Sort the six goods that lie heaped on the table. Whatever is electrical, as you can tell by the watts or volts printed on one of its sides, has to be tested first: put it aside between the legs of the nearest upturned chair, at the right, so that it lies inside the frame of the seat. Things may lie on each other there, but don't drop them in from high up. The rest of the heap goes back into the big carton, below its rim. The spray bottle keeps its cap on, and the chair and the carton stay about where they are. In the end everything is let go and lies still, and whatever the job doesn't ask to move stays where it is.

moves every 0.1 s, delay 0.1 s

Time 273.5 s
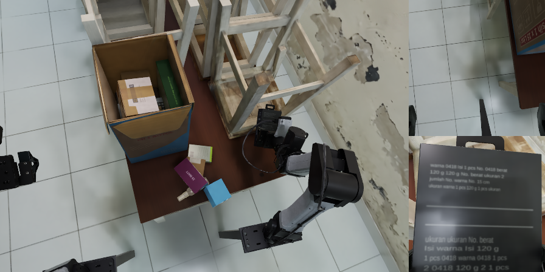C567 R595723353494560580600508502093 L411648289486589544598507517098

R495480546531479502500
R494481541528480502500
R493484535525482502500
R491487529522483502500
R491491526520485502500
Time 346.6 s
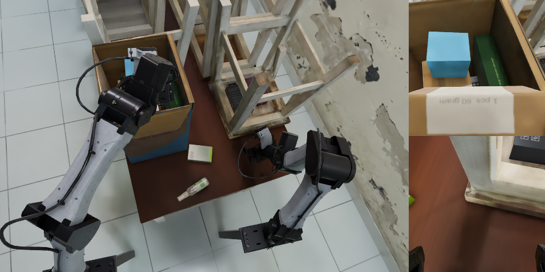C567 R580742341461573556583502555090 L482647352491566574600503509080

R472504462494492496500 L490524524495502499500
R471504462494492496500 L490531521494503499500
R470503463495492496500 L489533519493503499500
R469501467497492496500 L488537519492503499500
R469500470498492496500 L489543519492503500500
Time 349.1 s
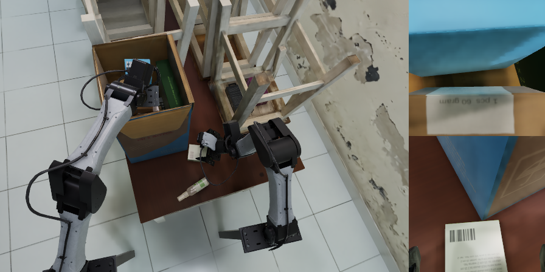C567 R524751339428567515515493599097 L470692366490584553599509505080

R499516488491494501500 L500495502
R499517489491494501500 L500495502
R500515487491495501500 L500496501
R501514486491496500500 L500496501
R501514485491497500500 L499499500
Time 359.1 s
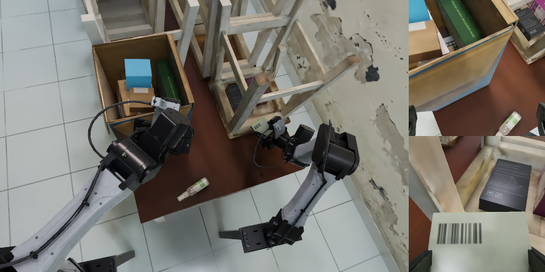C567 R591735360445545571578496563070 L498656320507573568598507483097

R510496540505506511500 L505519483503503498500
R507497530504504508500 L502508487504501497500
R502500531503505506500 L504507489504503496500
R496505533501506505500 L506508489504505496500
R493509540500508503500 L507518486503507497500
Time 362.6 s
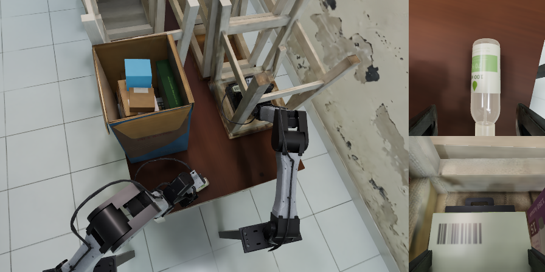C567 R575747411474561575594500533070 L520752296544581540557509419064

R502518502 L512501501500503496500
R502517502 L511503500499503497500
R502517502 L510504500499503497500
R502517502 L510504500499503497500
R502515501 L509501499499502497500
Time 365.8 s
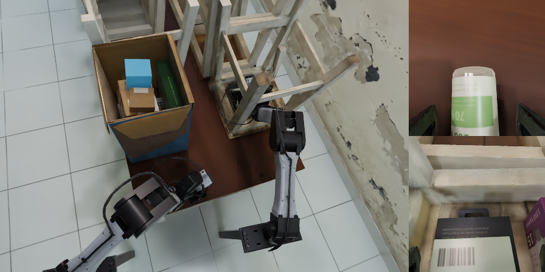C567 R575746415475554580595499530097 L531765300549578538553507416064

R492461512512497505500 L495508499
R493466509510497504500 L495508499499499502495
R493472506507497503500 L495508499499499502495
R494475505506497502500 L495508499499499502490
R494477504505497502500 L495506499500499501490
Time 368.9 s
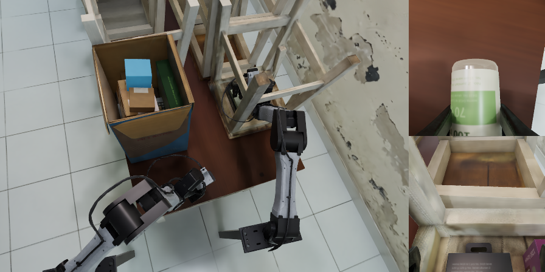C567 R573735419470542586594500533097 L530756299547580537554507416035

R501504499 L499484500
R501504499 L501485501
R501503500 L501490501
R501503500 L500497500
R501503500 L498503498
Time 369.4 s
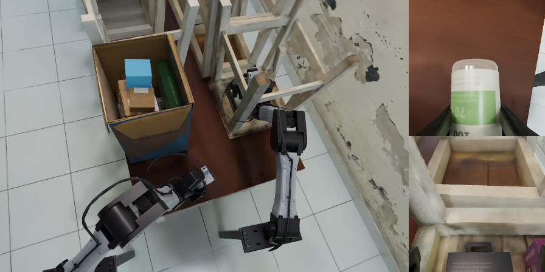C567 R573735419470542586594500533097 L530751300548579538554507416035

R501502500 L498503498
R501502500 L499502499
R501502500
R501502500
R500502500
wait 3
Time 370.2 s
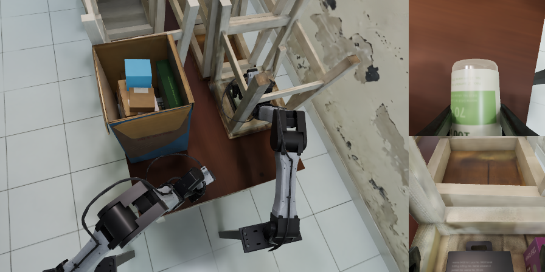C567 R573736419470542586594500533097 L530752299547580537554507416035

hold
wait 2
L497493500500501501500
L494486500500502502500
L490470501500504503500
L488455502501505504500
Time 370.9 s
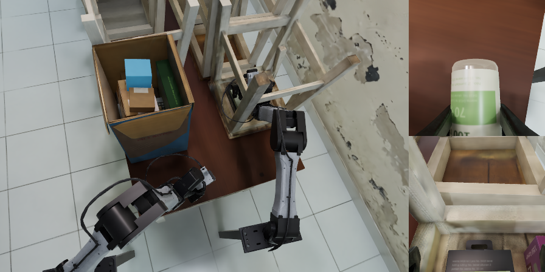C567 R573736419470543586594500533097 L529751298546581536553507416035

L485440507503506504500
L481434508503506505500
L477434507502507506500
L476437504500507507500
L478437505500508507500
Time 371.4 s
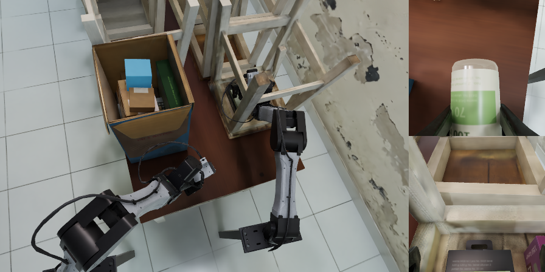C567 R573736419470543586594500533097 L524726302546580540549515414035

L482433507501508506500
L483429509502509504500
L482427509502509504500
L481428509501509504500
L481429508501509504500
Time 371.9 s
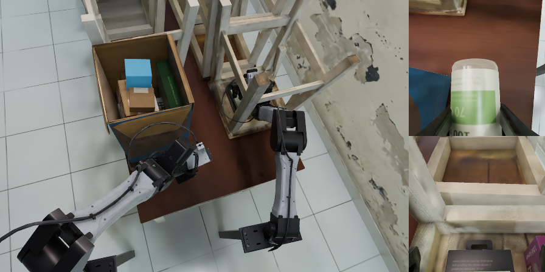C567 R573736419470543586594500533097 L516699308542580542543523413035

L481430508502510503500
L479431508502510503500
L478432512503509502500
L478433515504509502500
L479444518505509501500
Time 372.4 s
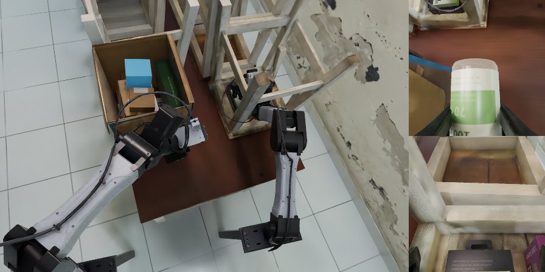C567 R573736419470543586594500533097 L509674316542579546537531413035

L481458521504509501500
L482480524502509503500
L484494528501508503500
L486499527501508503500
L485499529502509502500
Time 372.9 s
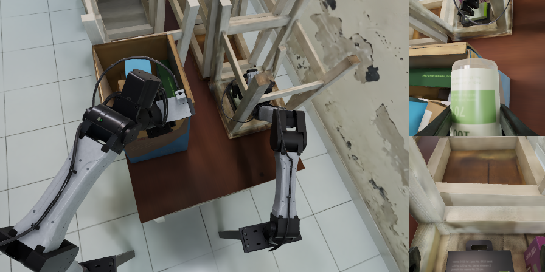C567 R573736419470542586594500533097 L498652328542573554532544416035

L485498533504509501500
L486500531504509501500
L486510532503509502500
L487517532503510502500
L487520532503510502500
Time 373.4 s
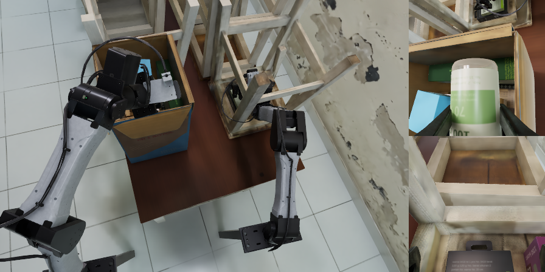C567 R573736419470542586594500533097 L489651341541571558527551418035

L487524532503510502500
L488525533504510502500
L490523531505510501500
L490524533506510500500
L490525535506509500500
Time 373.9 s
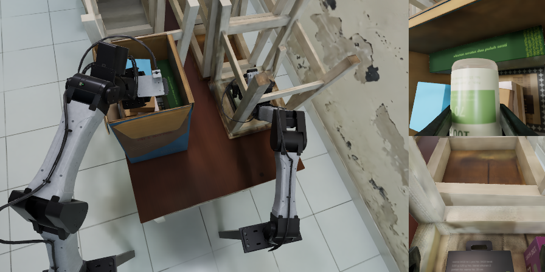C567 R573736419470542586594500533097 L480662350539574555517553417035

L496518528505508499500
L497520525503507498500
L498519522502507498500
L499522520501506497500
L499526517499504497500
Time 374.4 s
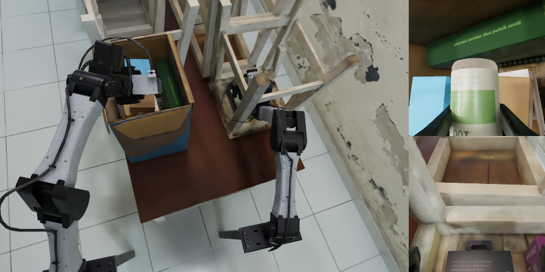C567 R573736419470542586594500533097 L475671357539575554512554417035

L501523512498504497500
L504522510498504496500
L505522509497504496500
L505522509497503496500
L504521509497503496500
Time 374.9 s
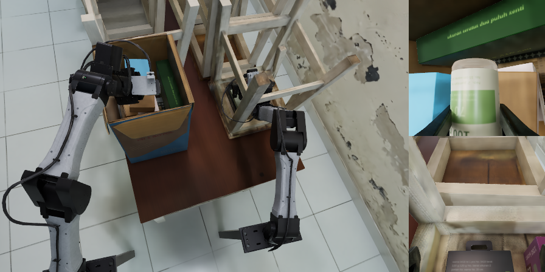C567 R573736419470542586594500533097 L473677359538577552510552415035

L504517508498503496500
L504514508499503496500
L504513508499503496500
L504516508498503496500
L504516508498502496500
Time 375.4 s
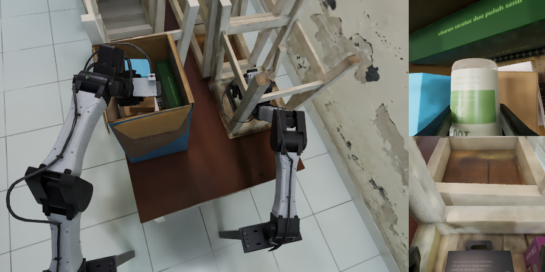C567 R573736419470542586594500533097 L473681360538578549510550414035

L504513508499502496500
L504509507500502495500
L504507507500503495500
L504507506500503496500
L504508506499503496500
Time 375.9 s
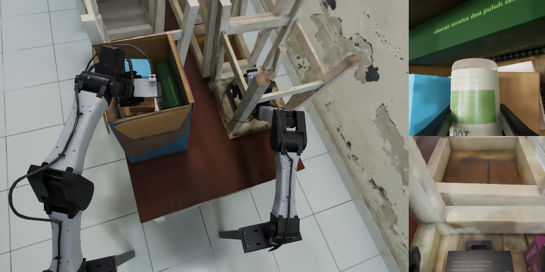C567 R573736419470542586594500533097 L473683360538579549509549413035

L503507506500502496500
L503504504500501497500
L502500501
L502499500
hold
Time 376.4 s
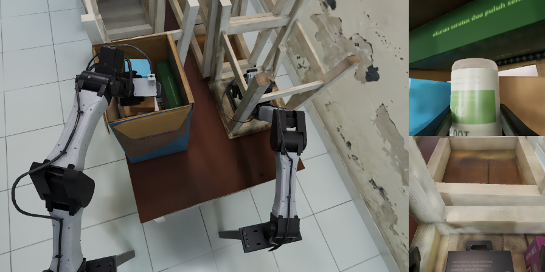C567 R573736419470542586594500533097 L474685362541578548510548413035

hold
hold
L500501500500500500519
L500501500500500500519
L500501499500500500511
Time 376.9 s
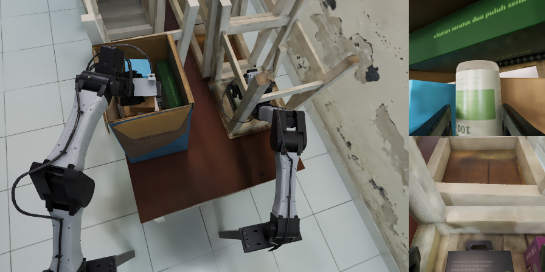C567 R573736419470542586594500533097 L474684362542577548510549413047

L500502498
L499502498
L499502497
R515484498504500500500 L500486493501500500500
R530469496507501500500 L501470489503500500500
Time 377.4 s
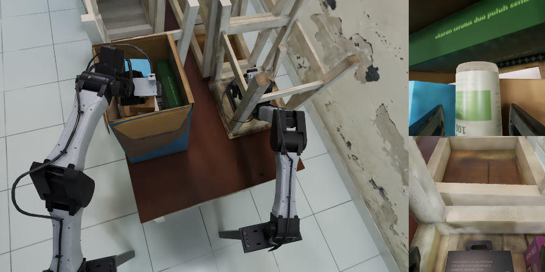C567 R573736419470542586594500533097 L474685362542577548510549413053

R534474484507500500500 L502459487504501499500
R539475475508499501500 L503448484506501499500
R527468484510498500500 L503452485505501499500
R520464485512496500500 L502452485504500498500
R517463482512495499500 L500455484503499497500
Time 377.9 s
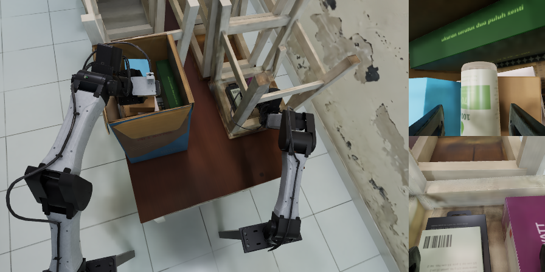C567 R585741410473544586596503529097 L474679360542576550510551414053

R515464480511495499500 L500459484502499497500
R520466478511495499500 L498457484502498495500
R524467475512495499500 L496455485502496493500
R523468473511495499500 L494455486501496492500
R522467472511495498500 L484452486501493489519
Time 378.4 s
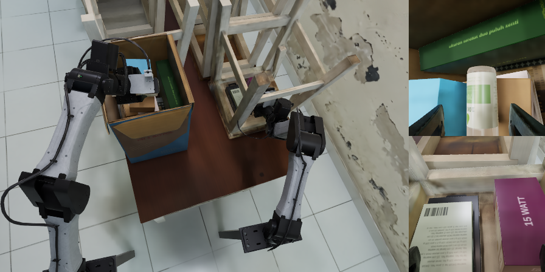C567 R592742399471542586595504531097 L474672358545574550512551415053

R521464472511495498500 L476450485500491487519
R515459478511496496500 L469450483499491485535
R510456485510497495500 L469455480498492485526
R504458494510496495500 L480470481497495488513
R502470492506496496500 L491484482496498490500
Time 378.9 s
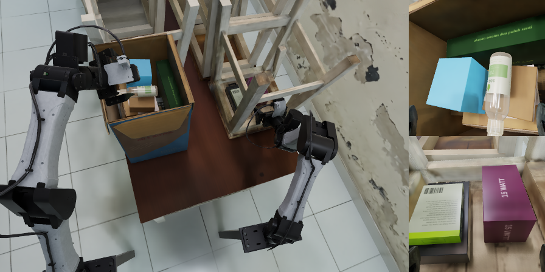C567 R599739388471540587595503531097 L463659357549566557528550418097

R503483487503497497500 L499492484495500491500
R504489485 L501492487497500492500
R502482489503496499500 L501486490499499494500
R499473494507494500500 L499482493502499496500
R497474492505494499500 L500478495503499497500
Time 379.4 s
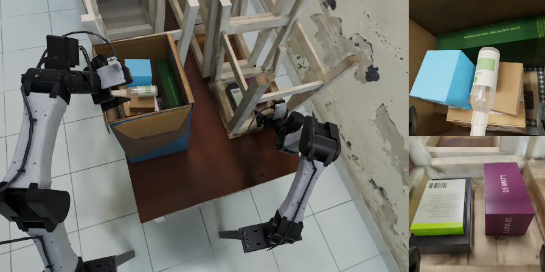C567 R600739385470541586595502532097 L462662353554566552531541414097

R498476491504496498500 L500478495504499498500
R499478492503497498500 L500478495503499498500
R500481493501499498500 L500480495503499498500
R501485492500499497500 L500486497
R501488491498500497500 L499493499
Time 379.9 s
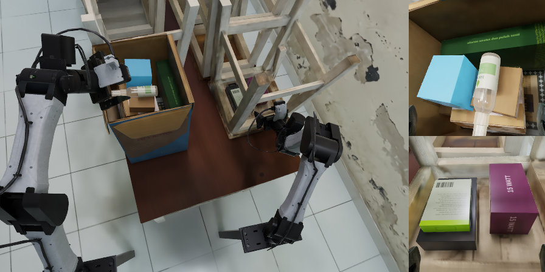C567 R599738383468541586594502534097 L462657352555564554533543416097

R502490491497501497500 L499499500
R502491493498501498500
R502490494
R502489495
R502489495
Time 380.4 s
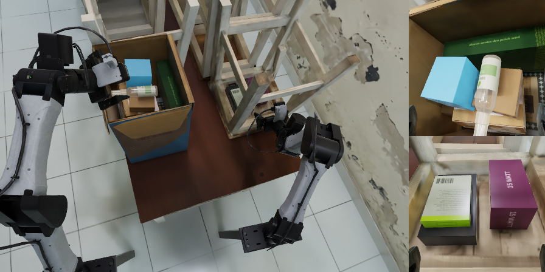C567 R599738381469543585594502533097 L462656352555563554533543416097

R501488496
R501488496
R501489498
R502492499
R502498498
R501502497 L500502501
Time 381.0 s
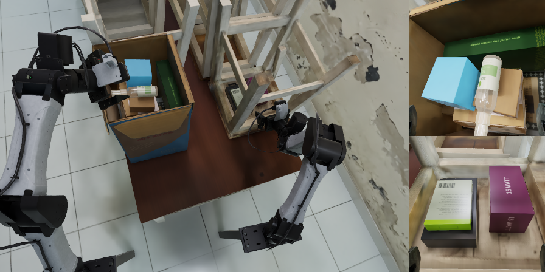C567 R599734381469543585594500534097 L462655352555563555533543416097

R501502498 L500502500
L500503500
R502499501 L500504500
L500504500
L500504500
L500504500
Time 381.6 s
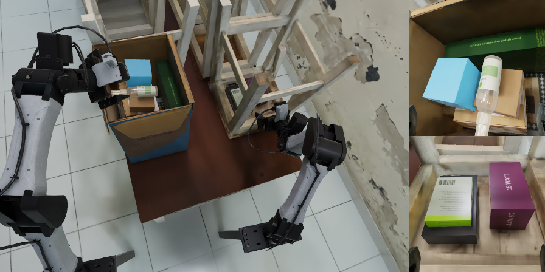C567 R599735380470544585594501533097 L462655352555563555533544416097

L500504500
L500503500
L500503500
L500503500
L500503500
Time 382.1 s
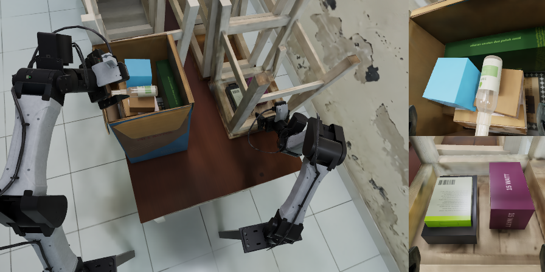C567 R599735380470544585594501533097 L462655352555563555533544416097

L500503500
L500503500
L500503500
L500503500
L500503500
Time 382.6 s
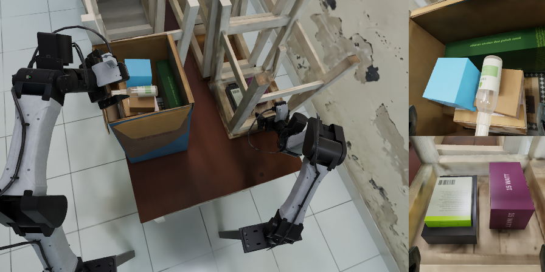C567 R599735380470544585594501533097 L462655352555563555533544416097

L500503500
done
